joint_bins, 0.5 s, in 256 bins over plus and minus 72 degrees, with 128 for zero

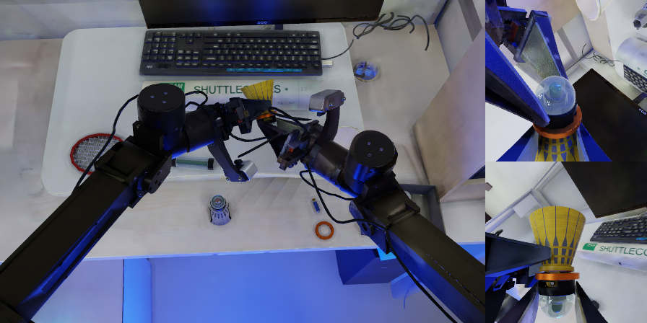R joints 23 78 50 25 -25 34, 379 -55 284, 66 75 -9, 57 -57 -60, 32. L joints -30 95 81 0 29 133, 405 -38 303, 46 -86 -23, 39 42 -82, 36. Camera 14 5 909, 43 -2 -90, -5 -100 -1

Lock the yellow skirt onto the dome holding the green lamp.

116 156 122 201 94 187 0 138 153 114 226 165 84 0
